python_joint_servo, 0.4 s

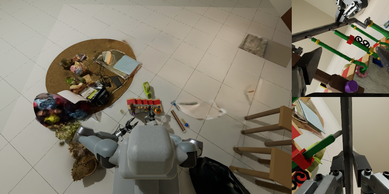R joints -55 58 -44 94 -14 -26 57, 439 -33 283, 98 19 0, 10 -50 86, 13. L joints 29 -38 90 -82 24 -11 -76, 305 105 242, 67 -74 9, -32 -39 -86, 80. Camera 27 25 1453, 41 -1 -91, 0 -100 2
right.servo_j([-0.959, 1.018, -0.769, 1.643, -0.251, -0.461, 0.989])
right.gripper.move(0.013)
left.servo_j([0.512, -0.670, 1.569, -1.439, 0.415, -0.191, -1.321])
left.gripper.move(0.080)

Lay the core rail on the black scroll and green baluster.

right.servo_j([-0.962, 1.030, -0.769, 1.609, -0.251, -0.441, 0.995])
right.gripper.move(0.000)
